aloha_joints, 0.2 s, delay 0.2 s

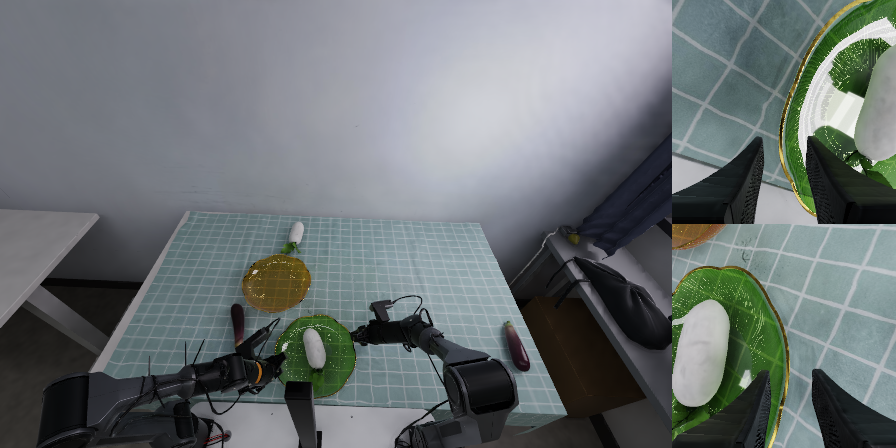R joints 10 89 -33 69 33 -68, 261 -127 65, 25 58 -78, 41 -79 -45, 29. L joints -58 69 -26 10 31 -102, 141 113 67, 27 -25 -93, 53 -77 36, 30. Camera -110 -38 927, 70 -1 -71, 3 -100 3
[-1.015, 1.208, -0.459, 0.174, 0.536, -1.776, 0.30, 0.177, 1.560, -0.570, 1.210, 0.576, -1.180, 0.29]

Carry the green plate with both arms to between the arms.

[-1.055, 1.067, -0.575, 0.153, 0.801, -1.765, 0.70, 0.074, 1.410, -0.595, 1.091, 0.720, -1.071, 0.69]
